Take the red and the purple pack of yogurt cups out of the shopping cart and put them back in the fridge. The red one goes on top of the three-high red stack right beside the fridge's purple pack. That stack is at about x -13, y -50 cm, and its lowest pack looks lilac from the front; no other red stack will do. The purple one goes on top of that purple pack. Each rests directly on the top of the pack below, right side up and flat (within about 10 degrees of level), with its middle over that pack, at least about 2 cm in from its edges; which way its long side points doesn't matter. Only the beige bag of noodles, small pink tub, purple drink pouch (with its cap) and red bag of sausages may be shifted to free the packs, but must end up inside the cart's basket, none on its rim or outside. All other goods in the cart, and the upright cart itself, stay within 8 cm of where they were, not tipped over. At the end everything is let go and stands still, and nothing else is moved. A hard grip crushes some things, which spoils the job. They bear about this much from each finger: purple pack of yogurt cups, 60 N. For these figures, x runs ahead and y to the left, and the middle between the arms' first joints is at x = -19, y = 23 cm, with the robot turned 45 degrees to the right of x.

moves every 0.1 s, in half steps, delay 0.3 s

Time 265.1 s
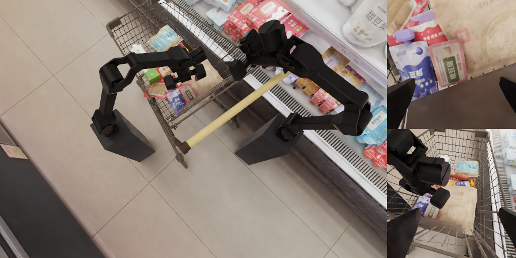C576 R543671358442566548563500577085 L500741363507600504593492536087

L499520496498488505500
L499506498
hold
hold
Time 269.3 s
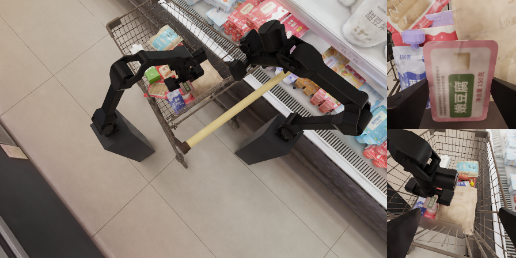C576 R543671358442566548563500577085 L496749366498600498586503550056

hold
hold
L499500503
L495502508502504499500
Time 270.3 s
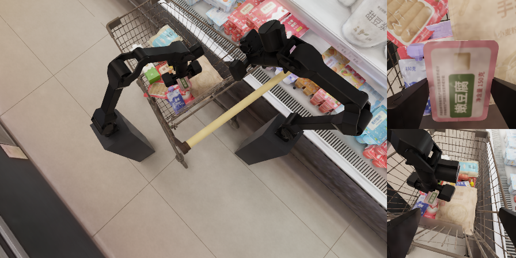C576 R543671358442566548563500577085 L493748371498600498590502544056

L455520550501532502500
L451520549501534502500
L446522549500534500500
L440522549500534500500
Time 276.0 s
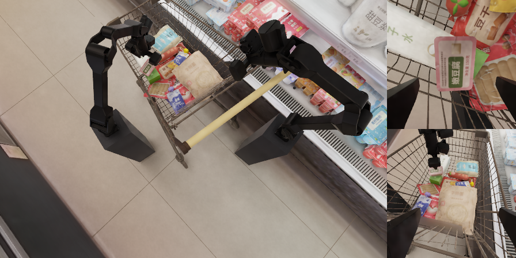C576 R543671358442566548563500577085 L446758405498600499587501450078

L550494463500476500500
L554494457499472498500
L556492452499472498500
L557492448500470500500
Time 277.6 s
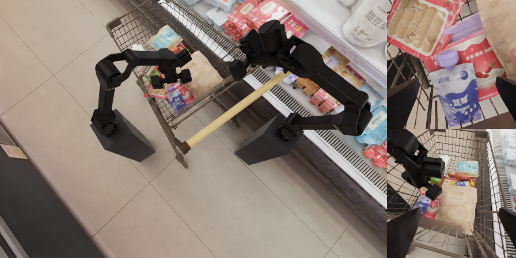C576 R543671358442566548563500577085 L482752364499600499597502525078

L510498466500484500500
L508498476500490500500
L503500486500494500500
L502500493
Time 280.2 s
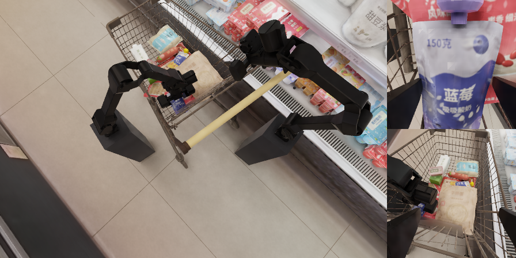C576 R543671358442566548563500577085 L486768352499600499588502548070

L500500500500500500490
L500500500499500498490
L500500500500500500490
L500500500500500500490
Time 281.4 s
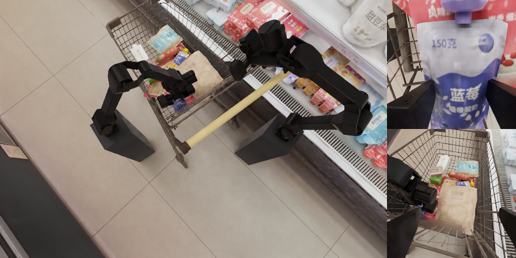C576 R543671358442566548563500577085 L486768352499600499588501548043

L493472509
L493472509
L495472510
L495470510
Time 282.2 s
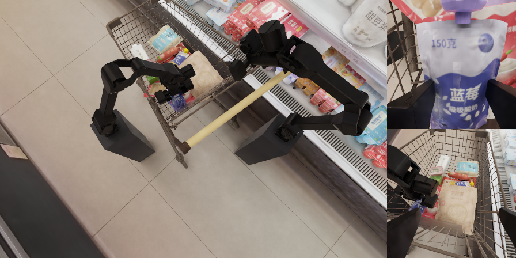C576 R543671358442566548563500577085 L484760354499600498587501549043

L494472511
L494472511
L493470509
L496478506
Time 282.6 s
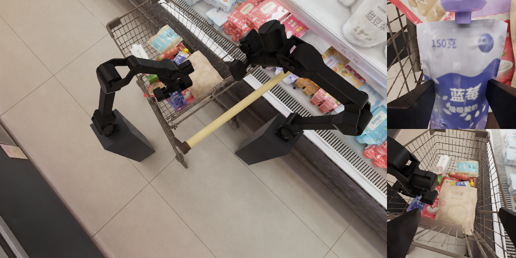C576 R543671358442566548563500577085 L483755356499600498587501549043

L499490503
hold
hold
hold
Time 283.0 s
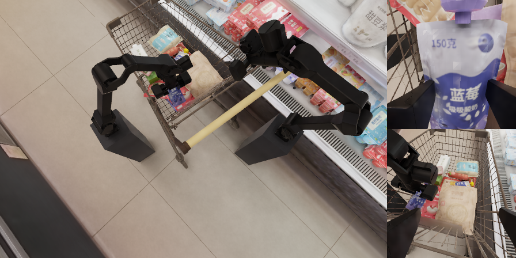C576 R543671358442566548563500577085 L482751358499600498587501549043

L499498503
L500500511500504500500
L499500520500508500500
L497502531502512499500
L494504541502516499500
L492506550501520502500
L488506558501522502500
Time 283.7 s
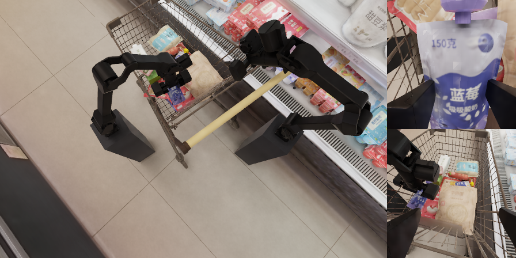C576 R543671358442566548563500577085 L482750360499600498589501545043

L484508564500524500500
L478510571500528500500
L473512575500530500500
L468512577503530501500
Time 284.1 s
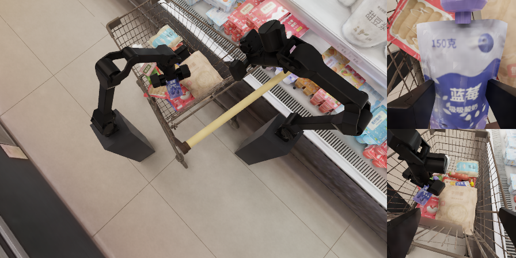C576 R543671358442566548563500577085 L480752371499600498595501532043

L462514579503530501500
L456516579501532502500
L450516580501534502500
L444518578501534502500
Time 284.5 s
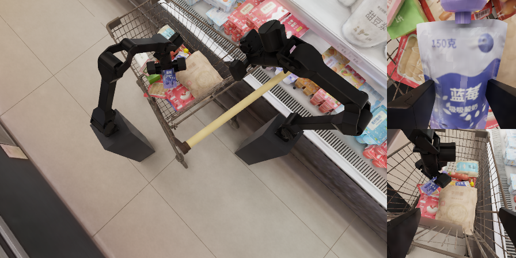C576 R543671358442566548563500577085 L474755386499600499599501513043

L439518575500534500500
L437520570500532500500
L436518566501530502500
L433518560501530502500
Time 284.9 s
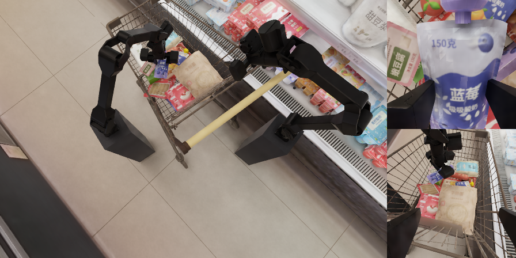C576 R543671358442566548563500577085 L464758402498600499599501489043

L433518554501528502500
L437518548500526500500
L441516542500524500500
L447514536500522500500
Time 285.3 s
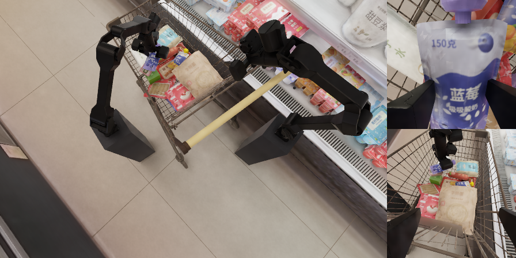C576 R543671358442566548563500577085 L452762414498600499595501469043

L453512529503518501500
L463510521500514500500
L474508515500510500500
L482504509500506500500
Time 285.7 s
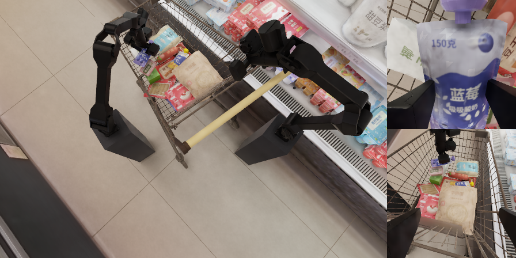C576 R543671358442566548563500577085 L440766422498600499589501454043

L493502503
hold
hold
hold
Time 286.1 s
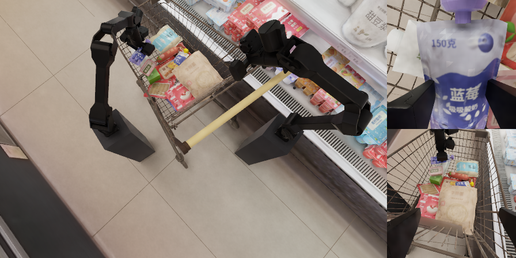C576 R543671358442566548563500577085 L435767424498600499586501449043

hold
L500512500
L500524500
L500530500
L500532500
L501520502
L500518500
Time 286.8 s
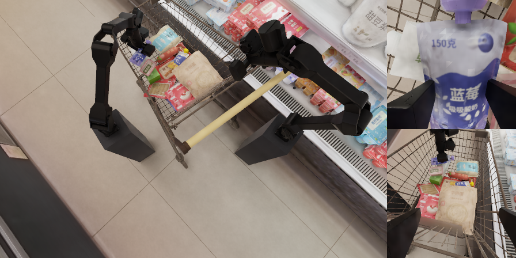C576 R543671358442566548563500577085 L435770425498600499586501449043

L500520500
L499516498500500500525
L499508498500500500525
L500500500500500500514
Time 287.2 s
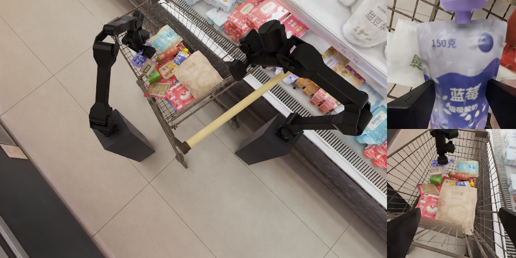C576 R543671358442566548563500577085 L435774425498600499586501449043

hold
hold
hold
hold
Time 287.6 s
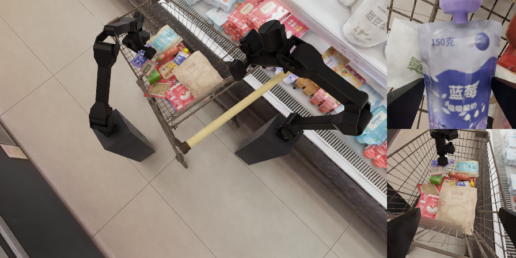C576 R543671358442566548563500577085 L435776425498600500586501449067

hold
L500490500
L500476500
L500470500
L500470500
L500480500
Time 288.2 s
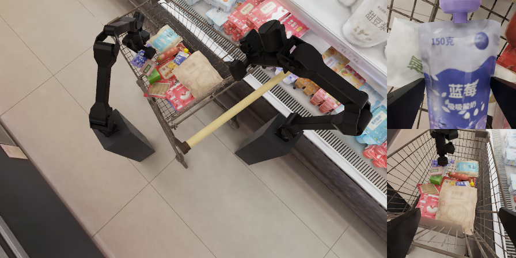C576 R543671358442566548563500577085 L435774425498600499586501449067

L500480500500500500514
L500474500500500500514
L500468500500500500505
L500470500
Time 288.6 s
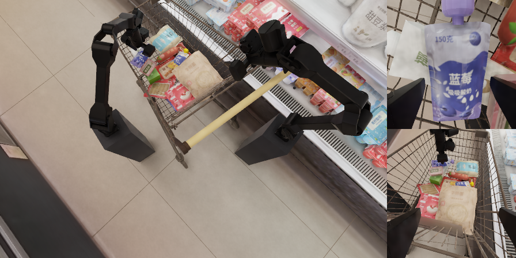C576 R543671358442566548563500577085 L435769425498600499586501449071

L500470500
L500472500
L500482500
L500494500
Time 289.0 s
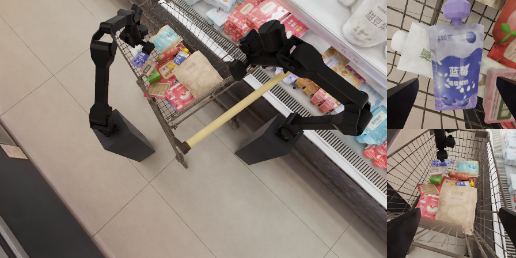C576 R543671358442566548563500577085 L435764425498600499586501449080

hold
hold
L504500499
L510500498502496499500
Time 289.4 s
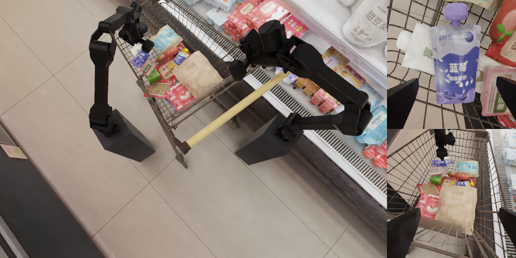C576 R543671358442566548563500577085 L435761425498600499586501448080

L519500499506490498500
L529500497507486495500
L537498496509482495500
L547498494510478492500
L555498492511474489500
L560496489512472487500
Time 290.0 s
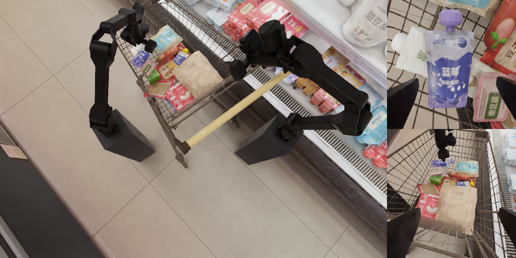C576 R543671358442566548563500577085 L439761424499600503589502455080

L564494483511470485500
L569492479511468483500
L572492476510468481500
L573490472508466477500
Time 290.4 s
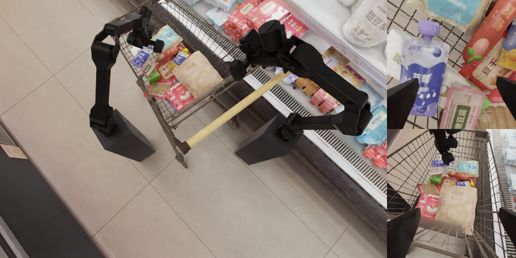C576 R543671358442566548563500577085 L450760423505599511596498471080

L572488465508466476500
L570488460507466474500
L569486458506466472500
L568486454503468469500
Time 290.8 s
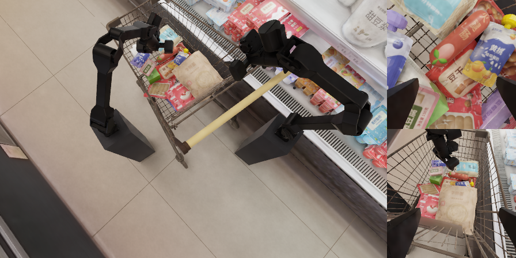C576 R543671358442566548563500577085 L464758417514597520599487494080

L563484452498470468500
L559484447497472469500
L552484447495474470500
L547484450495476472500
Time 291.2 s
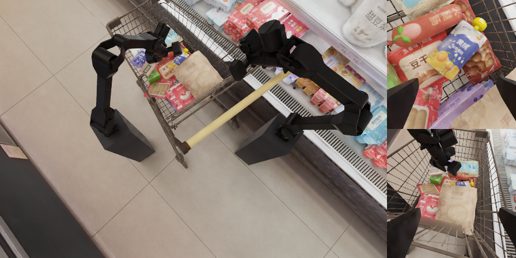C576 R543671358442566548563500577085 L478755409527592529593468516080

L541484450494478472500
L536484454494480474500
L530486456493484477500
L524488463493486481500
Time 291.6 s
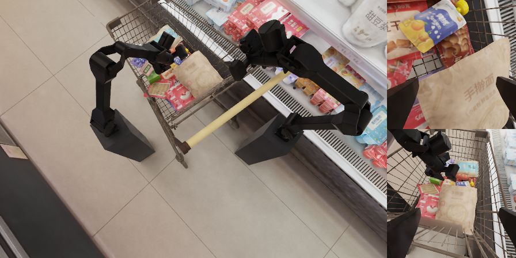C576 R543671358442566548563500577085 L488752398539586532581451533080

L518492469494490485500
L513494478495492487500
L508496488497496493500
L503498497
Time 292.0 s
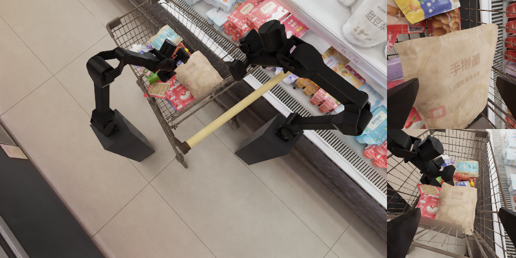C576 R543671358442566548563500577085 L493750390547581534568442544080

hold
hold
hold
hold
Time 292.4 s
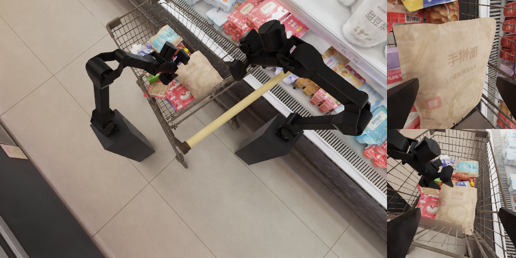C576 R543671358442566548563500577085 L495749388550580534565440547080

L502510499500500500507
L503522501500500500507
L501532502
L500532500
L500532500
L501532502
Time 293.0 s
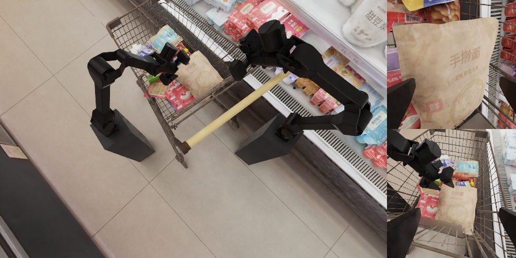C576 R543671358442566548563500577085 L495752388550580534565440547087

L500524500
L507520506
L513520512
L518522512
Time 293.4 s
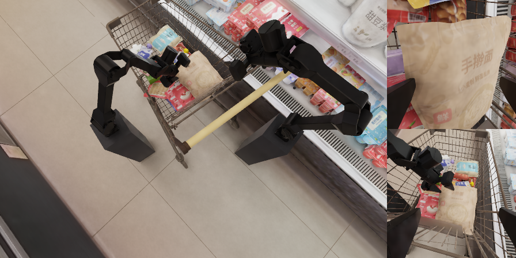C576 R543671358442566548563500577085 L495757389550580534565440547087

L517520511
L512514508
L512514508
L515520511
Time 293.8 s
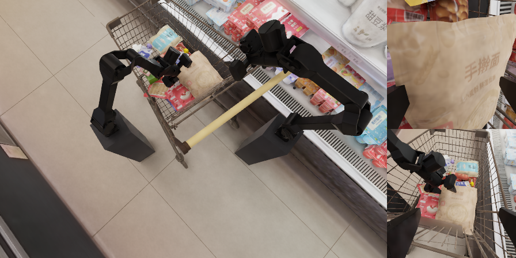C576 R543671358442566548563500577085 L498761391550580534565440547087

L518520512
L514518509
L501510502500500500492
L492504495500500500492
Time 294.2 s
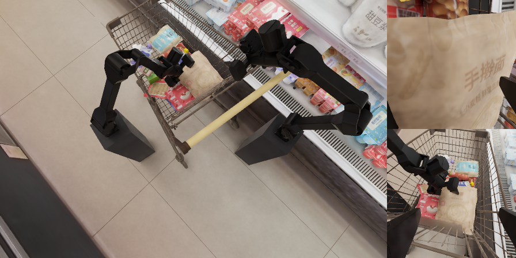C576 R543671358442566548563500577085 L501765392550580533565440546087

L488502492500500500485
L489500494500500500492
L494500496500500500485
L497502497498500501485
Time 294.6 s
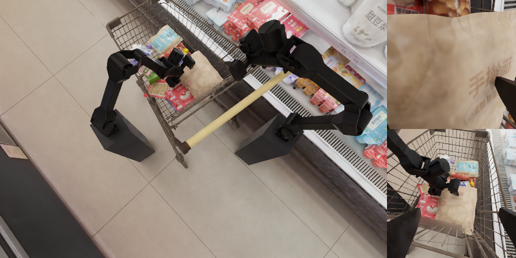C576 R543671358442566548563500577085 L501766393550580534565440547073

L500500500500500500485
L497504499498500501485
L497504497498500501492
L497504497498500501485
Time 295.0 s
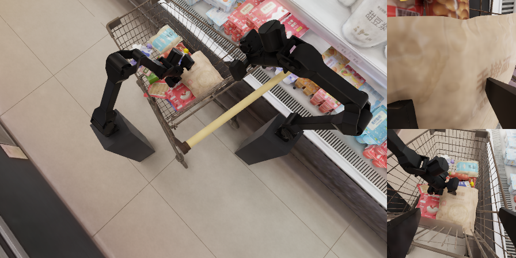C576 R543671358442566548563500577085 L500765392551579534564439546050

L494510496499500503485
L495506498499500503492
L497506497498500501485
L497506497498500501485
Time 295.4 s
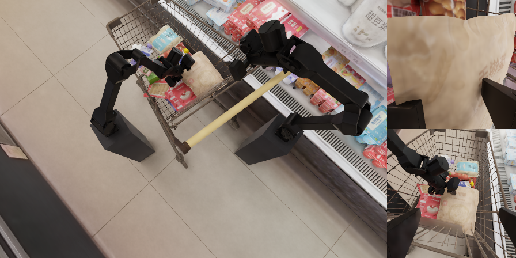C576 R543671358442566548563500577085 L501764393552578534564438546037

L496508495499500503492
L496508495499500503485
L494508496498500501492
L494508496496500501492
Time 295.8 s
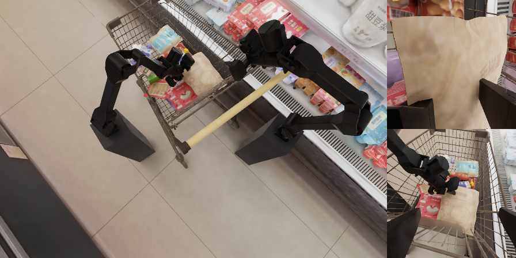C576 R543671358442566548563500577085 L501764393552578535563437545027

L502498499500500500485
L508488503501500497492
L511482506503500497492
L514478508502500495486
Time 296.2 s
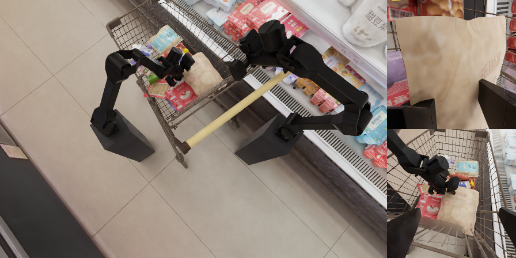C576 R543671358442566548563500577085 L501764393552578535563437545025

L512478508504500494492
L514474509504500494488
L513474510504498494488
L516470513503498492493
